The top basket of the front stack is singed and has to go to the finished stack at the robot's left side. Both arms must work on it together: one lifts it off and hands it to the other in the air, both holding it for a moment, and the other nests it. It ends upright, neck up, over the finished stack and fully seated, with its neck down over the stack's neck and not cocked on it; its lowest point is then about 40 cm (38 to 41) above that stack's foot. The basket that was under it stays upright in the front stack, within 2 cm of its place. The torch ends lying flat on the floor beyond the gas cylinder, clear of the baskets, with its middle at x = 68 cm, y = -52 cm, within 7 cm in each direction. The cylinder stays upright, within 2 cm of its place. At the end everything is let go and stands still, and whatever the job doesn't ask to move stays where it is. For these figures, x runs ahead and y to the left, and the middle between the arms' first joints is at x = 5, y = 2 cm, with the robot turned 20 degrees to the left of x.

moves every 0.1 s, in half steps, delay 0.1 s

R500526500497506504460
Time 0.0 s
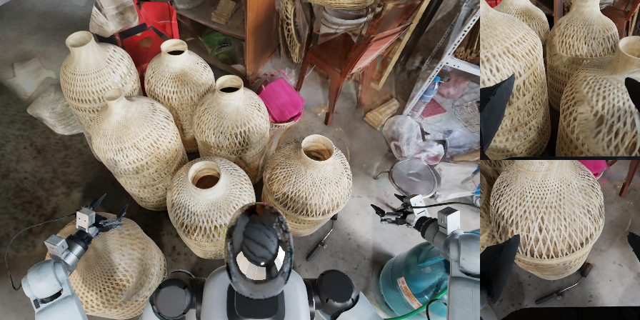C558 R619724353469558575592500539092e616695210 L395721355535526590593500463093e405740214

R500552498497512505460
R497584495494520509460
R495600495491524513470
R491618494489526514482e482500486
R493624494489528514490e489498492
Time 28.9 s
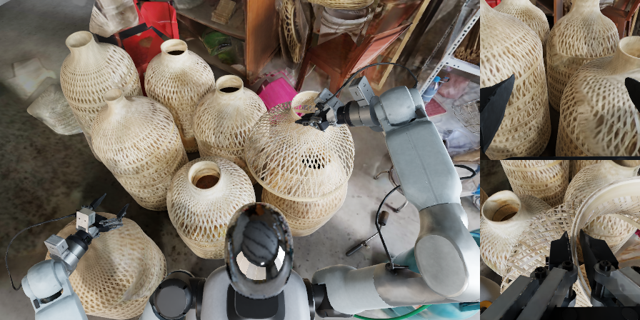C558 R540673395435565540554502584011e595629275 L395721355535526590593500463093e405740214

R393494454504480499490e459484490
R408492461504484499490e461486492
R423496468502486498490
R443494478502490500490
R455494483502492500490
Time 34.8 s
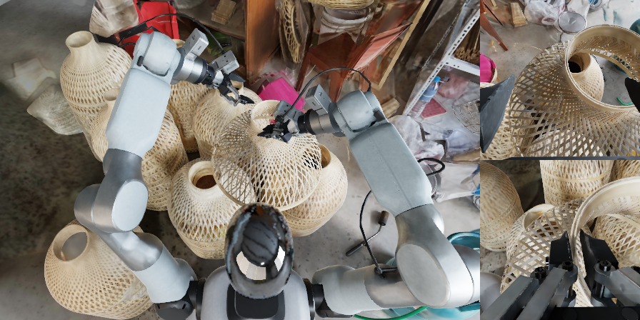C558 R512672383429564529539501592011e587625274 L508654409573564523530500405090e434629307

L539544508498502500460
L549556510498502500475
L549562510498502500488
L548560506498502502495
L540552506
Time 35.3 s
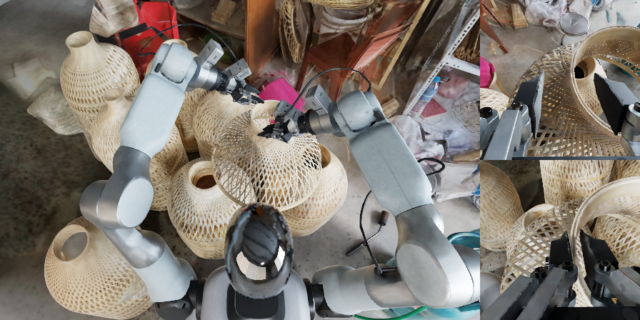C558 R512672383429564529539501592011e587625274 L518665412573564523530501405043e436630309

L534544503
L522532502
L515524499
L508512500e491504506
L505506497e491504504
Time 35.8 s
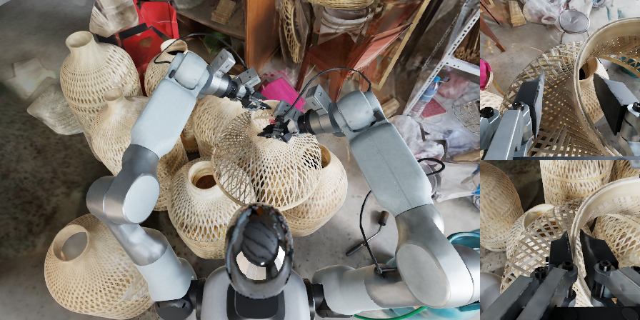C558 R512672383429564529539501592011e587625274 L524672413573565523529500404043e437630311

L502504498
hold
hold
hold
hold
hold
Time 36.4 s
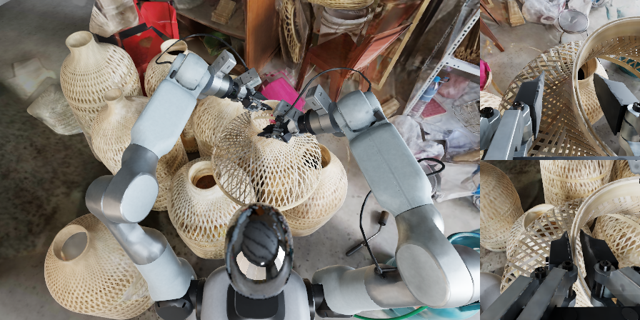C558 R512672383429564529539501592011e587625274 L524672413573565522529500404043e437631312

hold
hold
L500500500500500498460
L500500500500500500460
L500500500500500500467
L494500507502498500486
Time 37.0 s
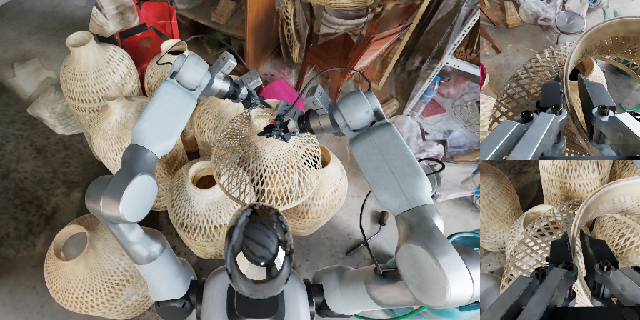C558 R512672384429564530539500592011e587625274 L525673412573565521528499404014e436631312

L493498507502498500487
L493498507502498500487
L493498507500498500487
L493498507
L493498507
R500504498 L493498507
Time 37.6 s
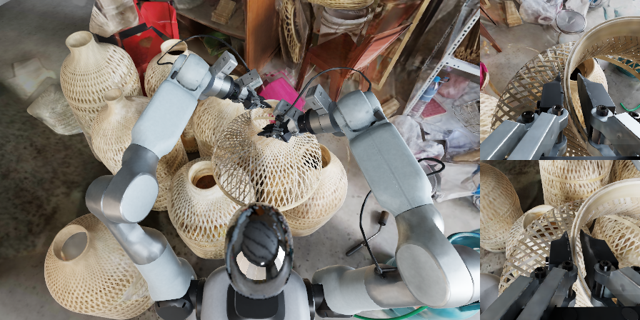C558 R512672384429564530539500592011e587625274 L525672412573564521528499404014e437631312

R500504498 L493498507
R500504498 L493498507
R500504498 L493498507
R500504498 L493498507
R500504498 L493498507
R500504498500500500531 L493498507
R500504498500500500531 L493498507
R502504498500500500527 L495498503502498500488
R502504498500500500511 L503494496502500498491
L505494495500502498491
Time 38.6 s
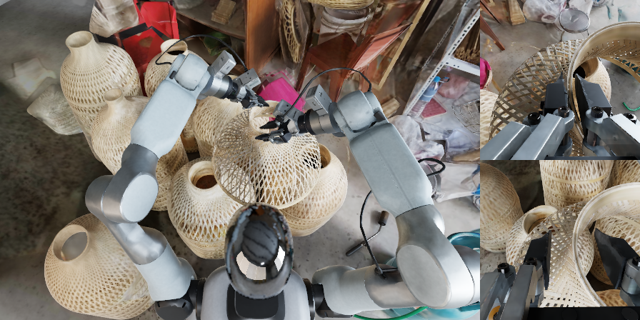C558 R512672383429564530539500592040e587626273 L523673414573565523530500405010e436631312

L502498498500502500491
hold
hold
R524478491
R547458481
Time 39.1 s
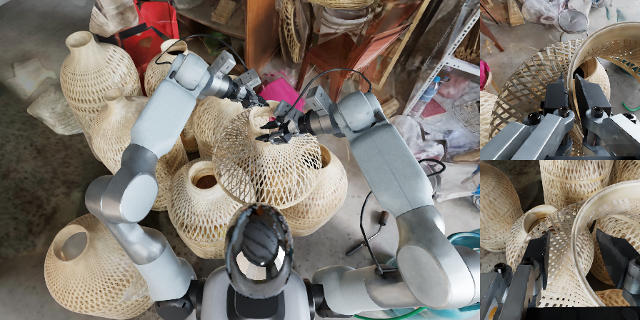C558 R513672383429564529538500592041e588626273 L523672413573565522529500404010e436631312

R561438480
R566434477
R557442481 L485498501500496500491
R546450485 L471498504500494500491
R524474493 L442498507500488500491
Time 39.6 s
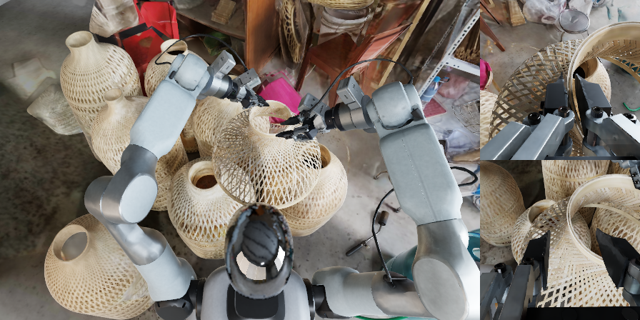C558 R528658377429564529538500592041e592628267 L521672413573564524531500405010e434631310

R508486500 L421502509500486500491
L396500510500482500491
L380500510498478500491
L372498509498474500491
L372500507500474500491e476494446
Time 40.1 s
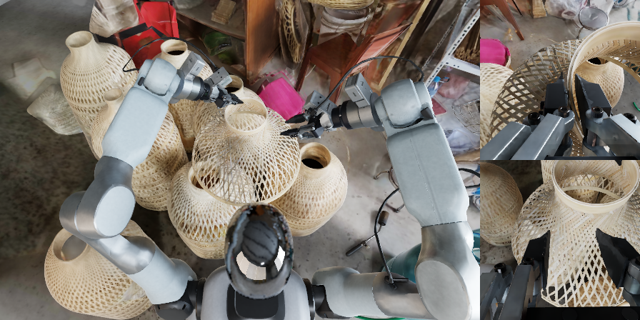C558 R529657377429564530539500592041e593628266 L498671416568564534545501411010e426631302

L373500501500476500491e487492444
L372502497500476500491
L373502493500476500491
L372502488498476500491e488498451
L375502481498476500491e498494449
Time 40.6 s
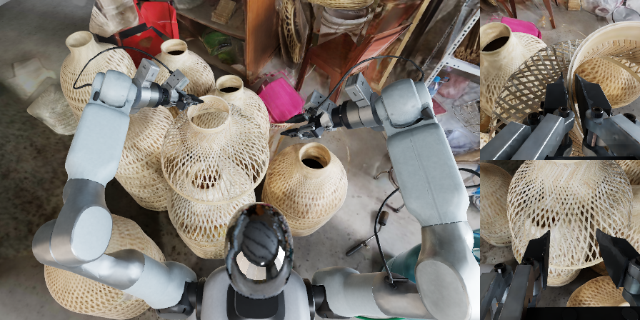C558 R529657377429564530539500592041e593628267 L463671416558564550564501424010e419630288

L374502477500474500491
L376504469500474500491
L376506465498474500491e502498447
L380504459498476500491e516494450
L380504456498474500491
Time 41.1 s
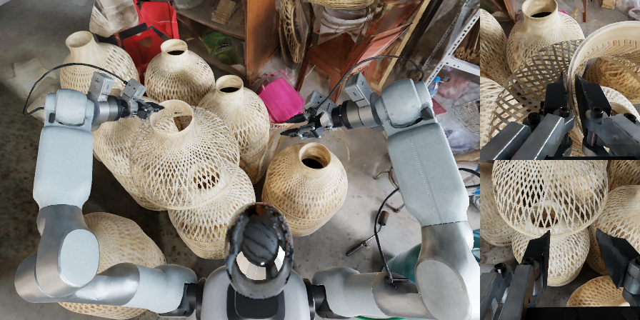C558 R529657377429564530539500592041e593628267 L432671409545565562580501440010e418630274

L381504452500474498491
L384506448500474498491
L385506442498472500491e529494459
L388506441498472500491e542488466
L391506435500472500491
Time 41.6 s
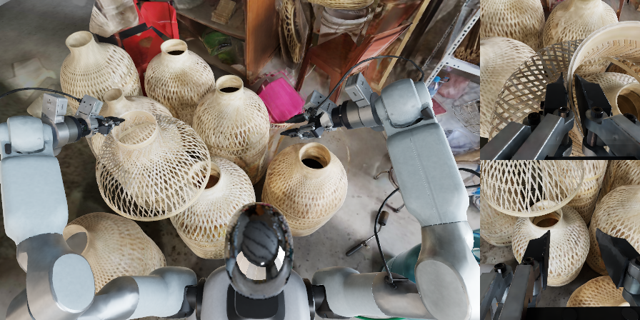C558 R529657377429564530539500592041e593628267 L405671397531564570591501458010e420630263

L391508431500474498491
L397508426498474500491e527498467
L399506425498472500491e536494475
L400506419500472500491
L403508415500472498491
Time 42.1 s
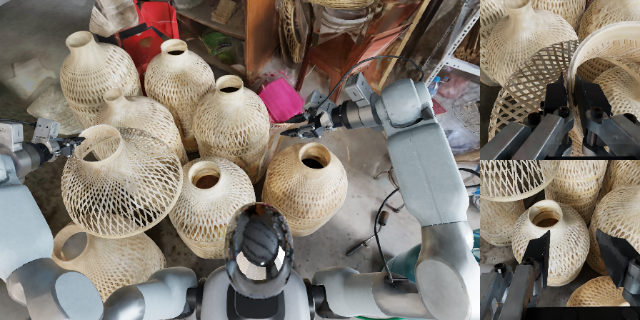C558 R529657377429564530539500592041e593628267 L375672377512564576599501483010e427630253

L406510410500472500491e526502471
L410508408500472500491e531498478
L415508405498472498491
L420508402500472498491
L422506399500472500491
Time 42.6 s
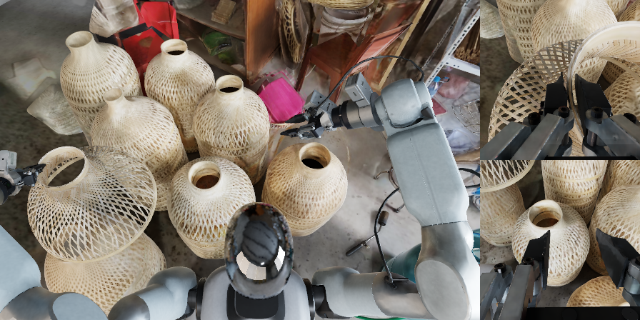C558 R529657377429564530539500592041e593628267 L355674357495564576600501506010e432631246

L426508393500472500491
L432512392500472500491e530500482
L435514389500472500491e531498486
L444544403498474500491
L450572412500478498491
